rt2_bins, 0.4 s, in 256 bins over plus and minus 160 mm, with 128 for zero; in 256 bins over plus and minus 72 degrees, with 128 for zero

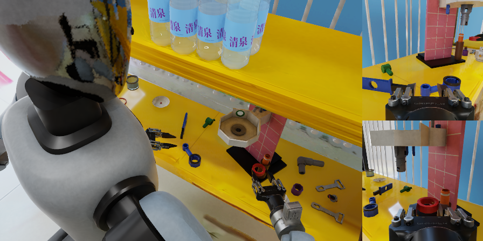R 482 -84 119, 49 85 -22, 87 -50 0, 44. L 359 243 56, 82 -52 -25, -53 -85 1, 44. Camera -61 -361 924, 42 56 -71, 80 -60 0

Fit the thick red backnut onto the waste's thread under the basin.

0 143 50 113 129 128 121 175 128 128 128 128 128 128 148
